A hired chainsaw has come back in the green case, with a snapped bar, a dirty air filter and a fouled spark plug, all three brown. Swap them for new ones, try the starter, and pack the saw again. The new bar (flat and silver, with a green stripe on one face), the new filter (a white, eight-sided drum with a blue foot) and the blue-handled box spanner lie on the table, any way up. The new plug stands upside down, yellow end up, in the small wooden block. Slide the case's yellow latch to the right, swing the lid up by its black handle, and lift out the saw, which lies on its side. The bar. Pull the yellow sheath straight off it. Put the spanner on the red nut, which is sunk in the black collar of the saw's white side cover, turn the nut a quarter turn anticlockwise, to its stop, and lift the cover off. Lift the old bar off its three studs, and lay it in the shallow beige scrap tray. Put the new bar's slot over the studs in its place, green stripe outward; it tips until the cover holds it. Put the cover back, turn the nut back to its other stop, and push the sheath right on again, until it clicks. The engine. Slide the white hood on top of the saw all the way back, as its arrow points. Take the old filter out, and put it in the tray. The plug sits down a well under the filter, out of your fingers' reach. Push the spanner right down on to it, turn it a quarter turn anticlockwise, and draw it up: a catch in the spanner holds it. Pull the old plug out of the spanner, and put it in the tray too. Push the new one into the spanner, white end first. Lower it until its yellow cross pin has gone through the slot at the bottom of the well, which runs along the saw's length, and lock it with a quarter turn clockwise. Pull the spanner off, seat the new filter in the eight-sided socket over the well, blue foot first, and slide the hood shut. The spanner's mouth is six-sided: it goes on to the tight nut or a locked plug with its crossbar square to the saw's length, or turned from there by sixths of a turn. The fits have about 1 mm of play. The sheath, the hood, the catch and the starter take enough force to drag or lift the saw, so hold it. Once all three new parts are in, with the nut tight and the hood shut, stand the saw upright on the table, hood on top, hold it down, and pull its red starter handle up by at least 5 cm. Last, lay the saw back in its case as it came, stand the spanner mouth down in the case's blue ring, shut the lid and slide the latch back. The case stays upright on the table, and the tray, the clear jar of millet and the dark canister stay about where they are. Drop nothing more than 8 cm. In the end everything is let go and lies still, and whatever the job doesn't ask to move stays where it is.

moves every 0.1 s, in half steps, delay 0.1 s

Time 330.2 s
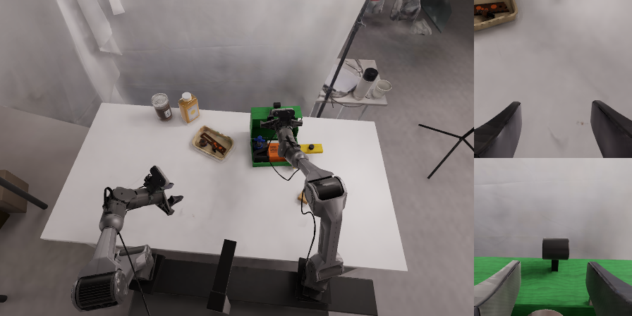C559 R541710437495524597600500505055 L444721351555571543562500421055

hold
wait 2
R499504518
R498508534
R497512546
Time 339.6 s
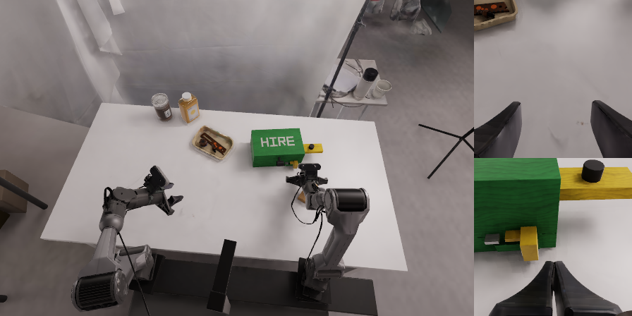C559 R569750389503557582600501496000 L444721351555571543562500421055

hold
R499512516
R500524534
R499526548500498500500
R499520556
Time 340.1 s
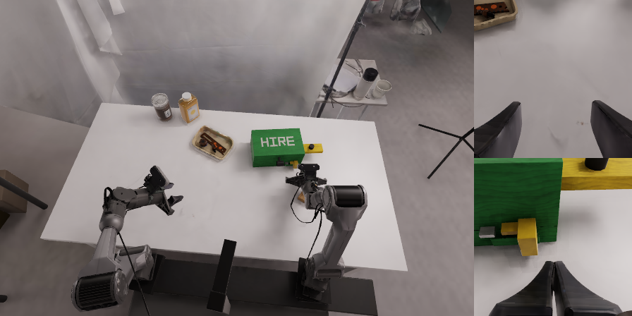C559 R569755391503559581600500496000 L444721351555571543562500421055

R484506541
R473498523
R469492514
R475492511
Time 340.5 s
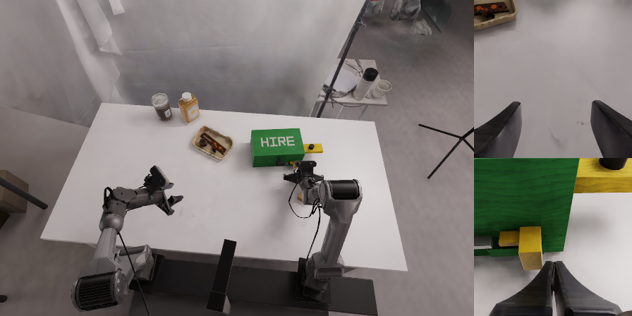C559 R567757395502559581600500497000 L444721351555571543562500421055

R479490511
R477490511
R471490512
R473490512
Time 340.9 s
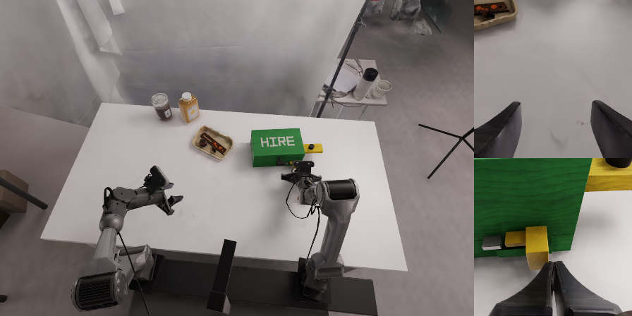C559 R565757395504559581600501494000 L444721351555571543562500421055

R471490512504496500500
R471490512
R473490512
R479490511
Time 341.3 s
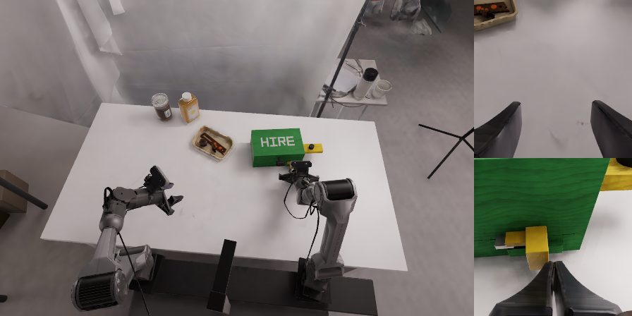C559 R563757395504559581600501495000 L444721351555571543562500421055

R483490511
R485490513
R485490513
R485490513
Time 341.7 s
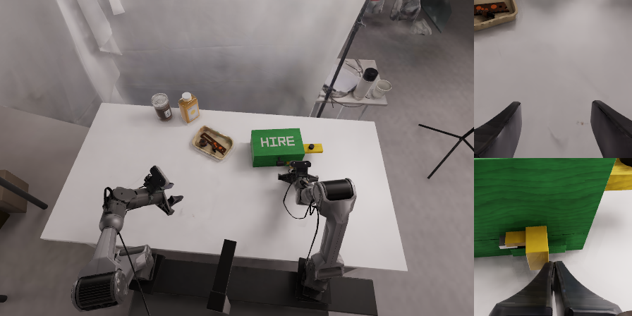C559 R562757395504559581600501495000 L444721351555571543562500421055

R489490511
R492492508
R496494504
R496496504
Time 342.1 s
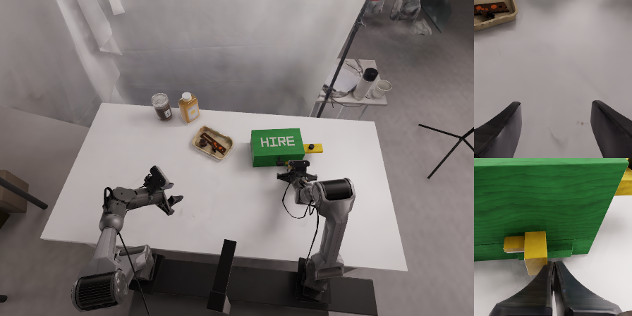C559 R561757396503558581600501496000 L444721351555571543562500421055

R496496502
R496496502
R496496502
R496496502
R496498502
R496498502
R496498502
R498498502
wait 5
R507478476
R513458451
R502420436500496494500
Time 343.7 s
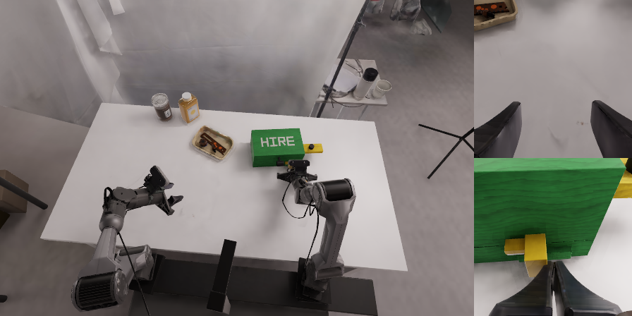C559 R561754395503557582600501496000 L444721351555571543562500421055

R494402428495496490500
R482408419492496494500
R477420411486498503500
R480452419484498509540
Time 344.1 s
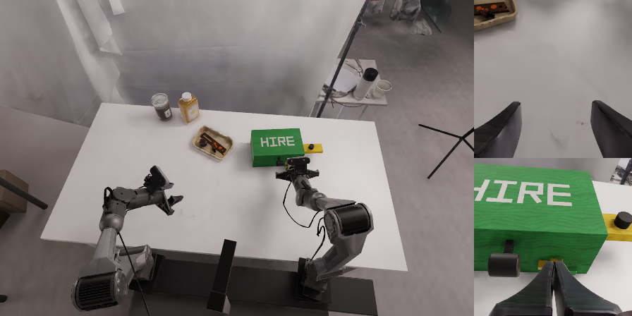C559 R554731386498552585600496505000 L444721351555571543562500421055

R484478431484496509540
R499506450486500509540
R510522465486504505529
R517528475488506503515
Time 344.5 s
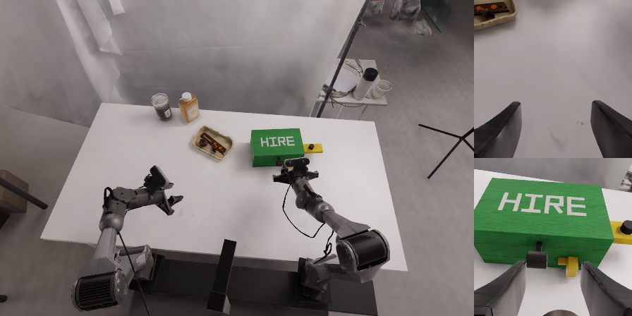C559 R550724381493553584600498510051 L444721351555571543562500421055

R519530479488506503505
R519528481488508505500
R519528481490508505500
R515522483492506502500
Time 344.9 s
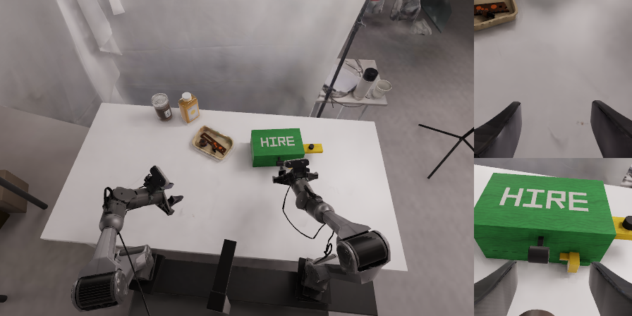C559 R550726379492555583599499510060 L444721351555571543562500421055

R514512491494506502500
R510504497498504502500
R506502500
hold
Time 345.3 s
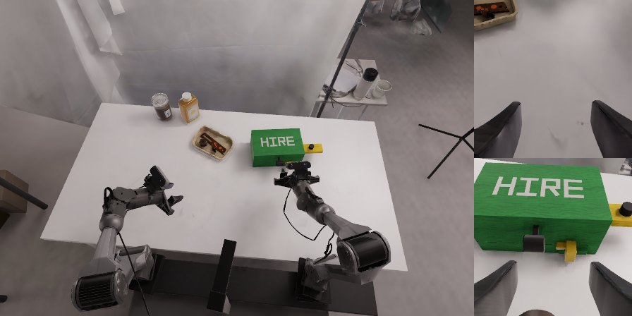C559 R552728378494558582600501507060 L444721351555571543562500421055

hold
hold
hold
hold
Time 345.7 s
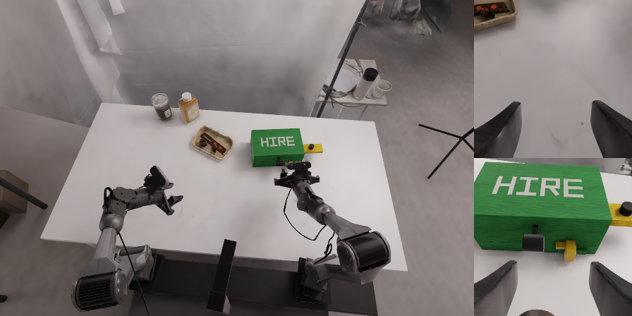C559 R551728377494558582600500507060 L444721351555571543562500421055

hold
hold
hold
hold
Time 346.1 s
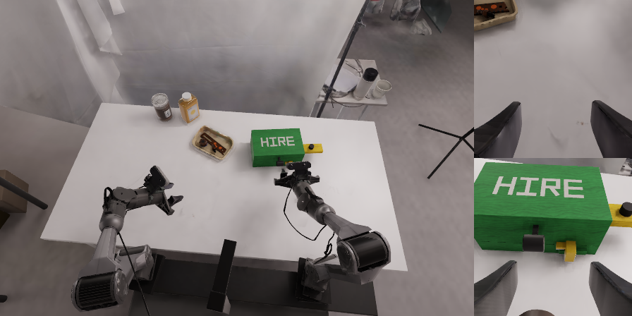C559 R551728378494557582600500507060 L444721351555571543562500421055

hold
hold
hold
hold
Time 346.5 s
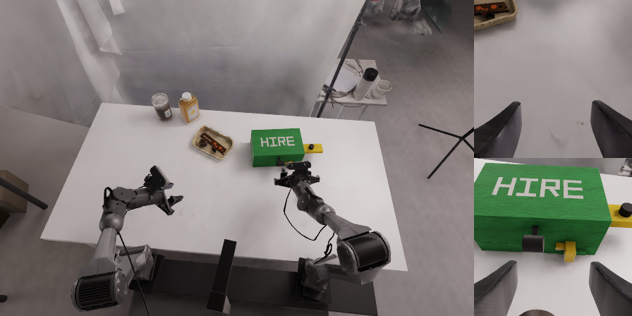C559 R552728378494557582600500507060 L444721351555571543562500421055

hold
hold
hold
hold
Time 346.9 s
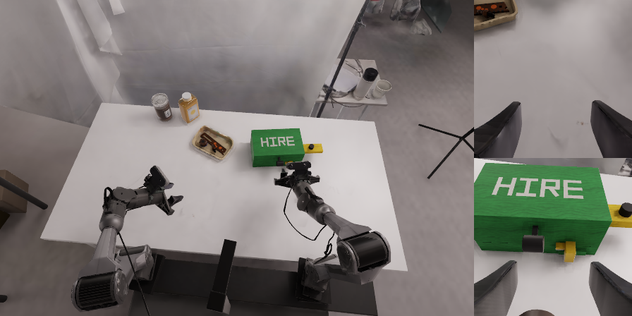C559 R552728378494557582600500507060 L444721351555571543562500421055

done
